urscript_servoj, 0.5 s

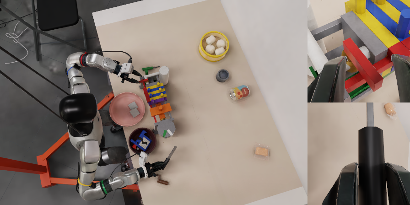R joints 17 -49 -12 -31 -8 10 16, 294 -246 108, 95 13 -28, 31 -47 82, 18. L joints 11 72 40 -41 -88 50 0, 276 174 188, 79 -44 -43, -50 -87 -1, 31. Camera 224 -340 1413, 7 29 -95, 97 -24 0
servoj([0.2968, -0.8475, -0.2102, -0.5420, -0.1413, 0.1812, 0.2844]) # right
rq_move(200) # right
servoj([0.1874, 1.2613, 0.6911, -0.7216, -1.5320, 0.8699, 0.0036]) # left
rq_move(161) # left

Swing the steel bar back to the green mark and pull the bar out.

servoj([-0.0906, -0.8529, -0.2030, -0.4499, 0.2982, 0.8317, 0.5165]) # right
rq_move(255) # right
servoj([0.1841, 1.2648, 0.6876, -0.7107, -1.5409, 0.8733, 0.0058]) # left
rq_move(162) # left
